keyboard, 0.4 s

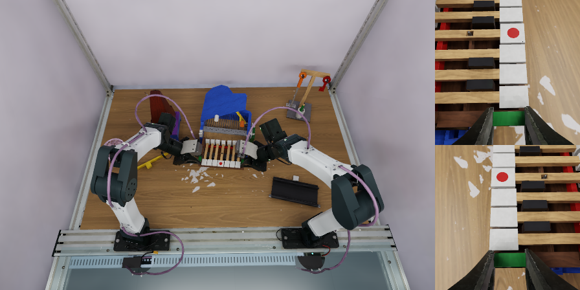R 96 855 412, -63 77 8, 13 0 99, 24. L -81 873 435, 76 64 -10, -13 0 -99, 24. Camera 968, -1 87 50, 100 1 0

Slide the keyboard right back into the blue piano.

R> d1 f2 w1 j1 x6 L> d2 w2 i1 j2 x5
